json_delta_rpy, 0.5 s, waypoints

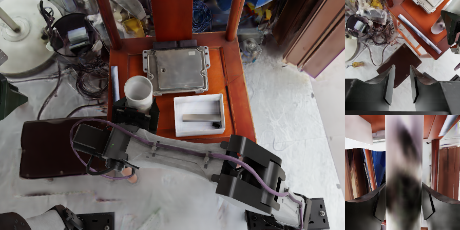R 302 79 558, 73 -16 -66, 26 96 5, 58. L 288 331 687, 55 -54 -64, -70 -71 0, 30. Camera 13 3 1274, 32 0 -95, -7 -100 -2

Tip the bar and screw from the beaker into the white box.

{"right": {"position": {"x": -0.7, "y": -1.9, "z": -6.4}, "rotation": {"roll": -3.7, "pitch": -2.2, "yaw": 0.5}, "grip": 0.20}, "left": {"position": {"x": 0.1, "y": -0.1, "z": 0.0}, "rotation": {"roll": -0.1, "pitch": 0.0, "yaw": -0.1}, "grip": 0.35}}
